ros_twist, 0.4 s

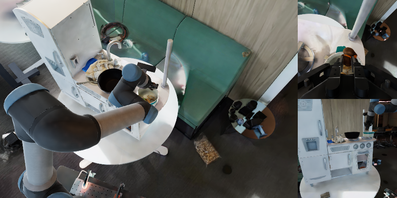R 683 -97 577, 44 -14 -88, -7 -99 12, 18. Camera 52 -321 1535, 49 18 -85, 35 -94 0

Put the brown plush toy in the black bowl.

twist: {linear: {x: -0.001, y: 0.000, z: 0.001}, angular: {x: 0.00, y: 0.00, z: 0.00}}
gripper: {position: 0.019}
